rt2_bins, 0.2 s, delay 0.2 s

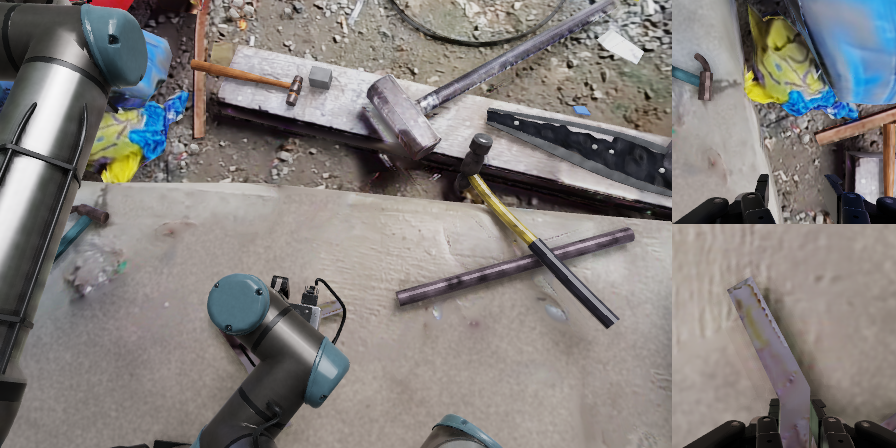R 312 43 25, 0 0 -100, -100 8 0, 28. L 631 319 247, -1 0 -100, 98 -18 -1, 48. Camera 274 -113 911, 25 8 -97, 10 -99 -6

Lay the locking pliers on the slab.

0 128 125 151 128 128 128 114 128 128 128 128 128 128 115
